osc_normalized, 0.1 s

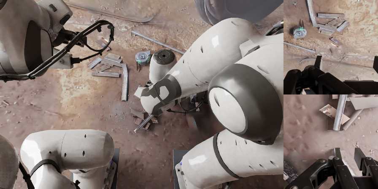R 302 -48 115, 5 1 -100, 54 84 3, 30. L 343 269 443, 47 -1 -88, 3 100 0, 89. Camera -114 -2 969, 45 3 -89, 3 -100 -2

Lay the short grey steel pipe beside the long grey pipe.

[-0.029, 0.040, -0.039, 0.003, -0.002, -0.049, 0.31, 0.000, 0.000, 0.000, 0.000, 0.000, 0.000, -1.00]
